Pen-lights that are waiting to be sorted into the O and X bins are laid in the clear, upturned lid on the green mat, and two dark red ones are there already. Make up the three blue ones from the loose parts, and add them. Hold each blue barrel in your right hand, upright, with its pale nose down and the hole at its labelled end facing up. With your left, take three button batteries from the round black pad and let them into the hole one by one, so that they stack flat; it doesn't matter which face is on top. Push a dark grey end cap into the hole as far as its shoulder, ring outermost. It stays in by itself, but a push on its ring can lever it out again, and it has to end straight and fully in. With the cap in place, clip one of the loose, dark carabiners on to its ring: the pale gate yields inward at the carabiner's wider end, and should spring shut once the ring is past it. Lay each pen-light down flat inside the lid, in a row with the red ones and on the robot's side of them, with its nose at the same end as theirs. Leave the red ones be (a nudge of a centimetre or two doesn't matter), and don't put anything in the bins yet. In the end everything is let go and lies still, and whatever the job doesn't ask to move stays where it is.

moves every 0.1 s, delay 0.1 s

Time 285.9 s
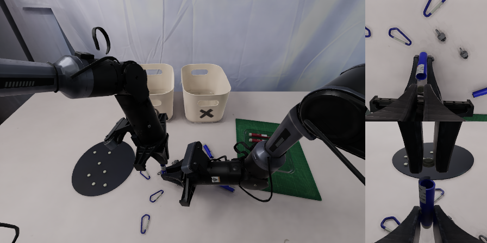C543 R488612316408535520521501598012 L492598314525597492521503598007

hold
hold
L499500498
L498500498
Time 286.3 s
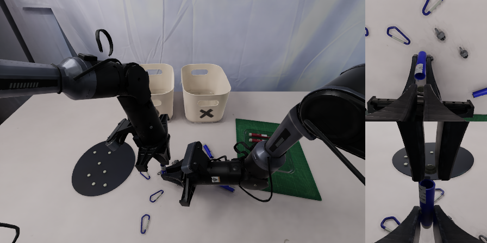C543 R488612316408535520521501598012 L493598314525597492521503598007

L498500498
L498499499
hold
hold
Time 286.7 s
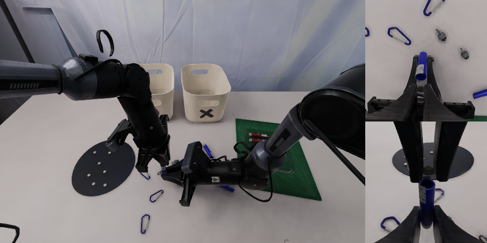C543 R488612316408535520521501598012 L493598314524597492521503598007

hold
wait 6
L500503500
L499506500
L499508499
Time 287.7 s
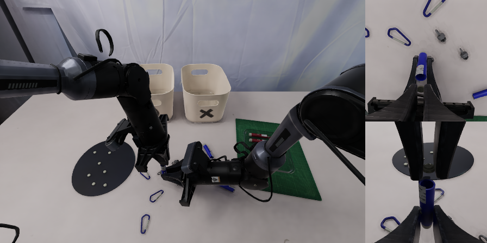C543 R488612316408535520521501598012 L492598314524597492521503598007

L499510500
L500510501
L501508501
L501506500
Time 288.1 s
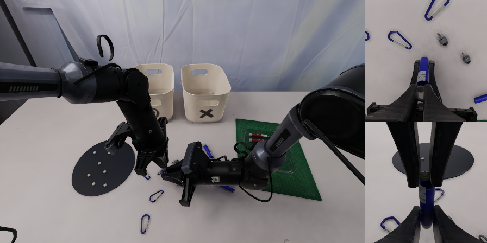C543 R488612316408535520521501598012 L492600313523597493520502598007

L501504500
L501504500
L501504500
L501503500
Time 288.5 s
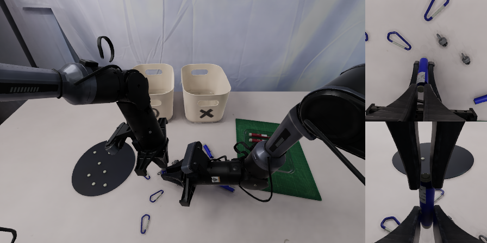C543 R488612316408535520521501598012 L492601314523597493520502598007

L501503500
hold
hold
hold
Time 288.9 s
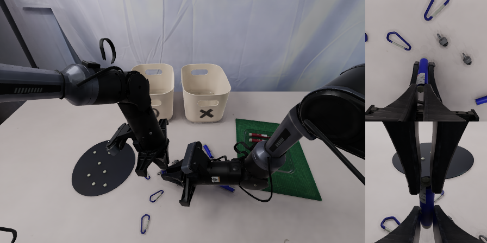C543 R488612316408535520521501598012 L492602313523597492521503598007

hold
hold
L500500500500500500514
L500500500500500500507
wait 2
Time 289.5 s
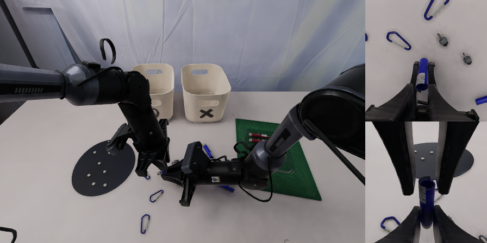C543 R488612316408535520521501598012 L492602313523597492521503598015

hold
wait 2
L493494501501500500500
L486489503
L473490505503500499500
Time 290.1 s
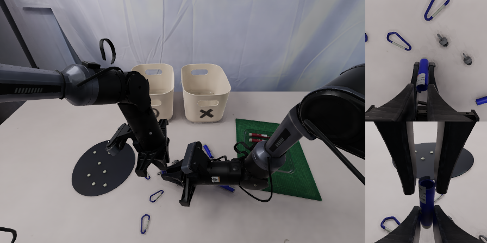C543 R488612316408535520521501598012 L491602314524597493521502598014

L463492507505501499500
L465496504504501499500
L467503501503502499504
L466510499502502500500
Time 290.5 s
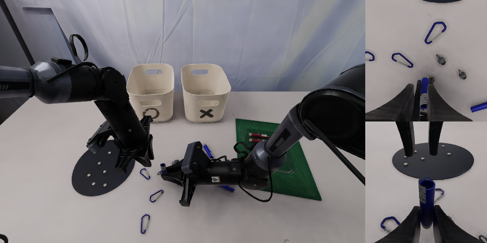C543 R488612316408535520521501598012 L480600315524597495521500598015

L465513498
L464514498500501500500
L463515498
L465514497500500500500
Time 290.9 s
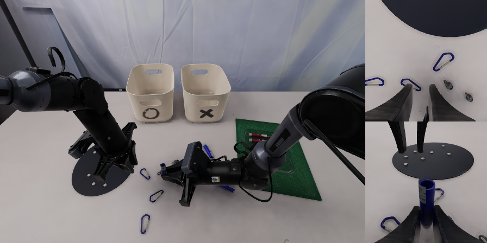C543 R488612316408535520521501598012 L468606313524597494523501597017

L465514497
L468513498501500500500
L471512498501499500500
L476509499
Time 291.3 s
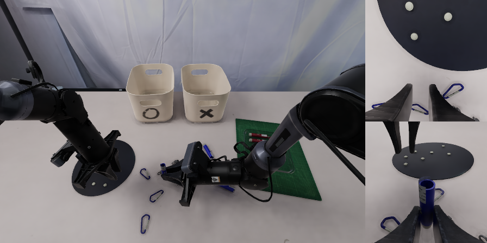C543 R488612316408535520521501598012 L457611312524597493522502598017

L485505500
L491507500
L494510500500500500500
L494512500
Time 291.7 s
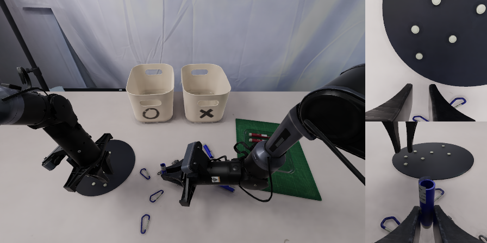C543 R488612316408535520521501598012 L452614311524597493522501598017

L495510500
L495509500
L496508500
L496508499499500500500
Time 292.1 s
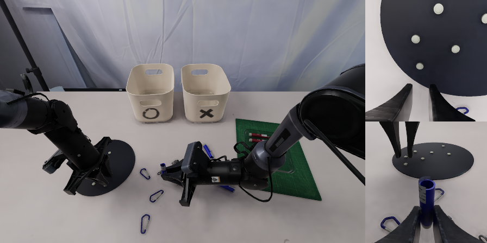C543 R488612316408535520521501598012 L450617311524597493522501598017

L496508499
L497505500
L498503500
hold
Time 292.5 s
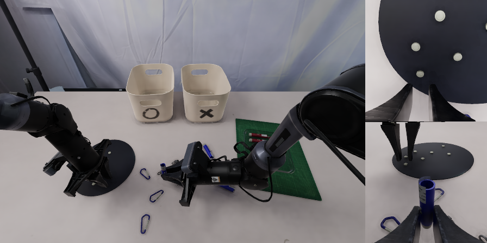C543 R488612316408535520521501598012 L449619311524597493522502598017

hold
hold
L498507498
L497514496
L498516496
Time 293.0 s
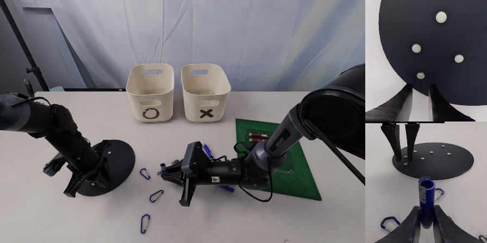C543 R488612316408535520521501598012 L449620311524597492522502598017

L499515499
L499509501
L500505501
L500505500500500500493
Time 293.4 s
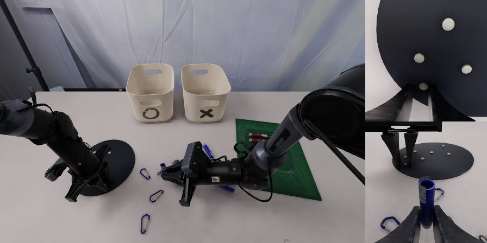C543 R488612316408535520521501598012 L449624310524597493522502598017

L499505500500500500493
L499505500500500500493
L500505501
L500505501500499501490
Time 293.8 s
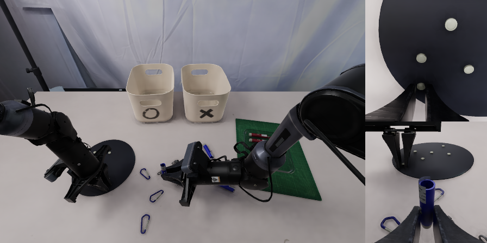C543 R488612316408535520521501598012 L449624310525596492522502598010

L500505502500499501491
L500492503501499501494
L501478504501500501494
L514466506500500501494
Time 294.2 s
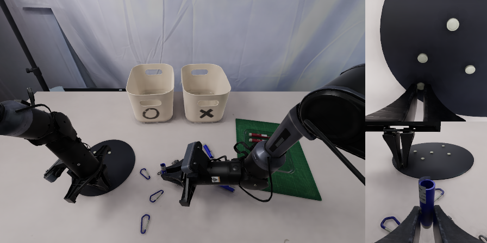C543 R488612316408535520521501598012 L449623310525596492521502598007

L527458507
L541458505
L549460504
L552461504
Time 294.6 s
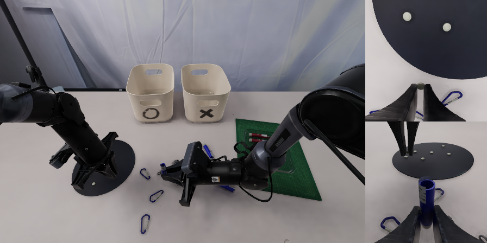C543 R488612316408535520521501598012 L458612313525597493522501598007

L553461505
L547465503
L541471502
L534479500
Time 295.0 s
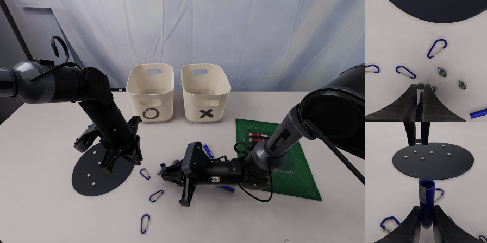C543 R488612316408535520521501598012 L476600316526596494521501598007

L522487499
L518493497
L517497496
L518498495
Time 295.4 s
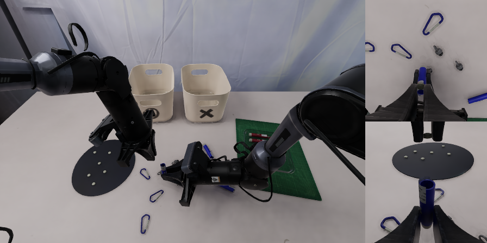C543 R488612316408535520521501598012 L485596316525597493521501598007

L515498496
L512498497
L509500498
L507502499
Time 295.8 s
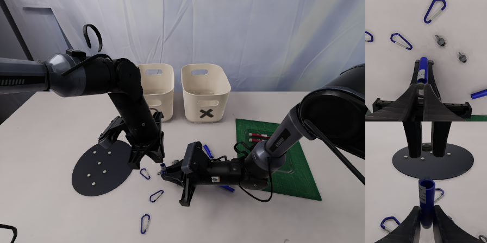C543 R488612316408535520521501598012 L490597314525597492521503598007

L507503500
L507504501
L507504501
L505502502
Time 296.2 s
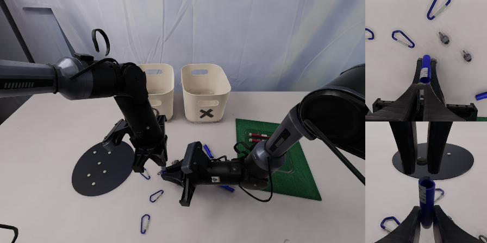C543 R488612316408535520521501598012 L491598313524597491522504598007

L503500502
L501498501
L501498501
L501498501
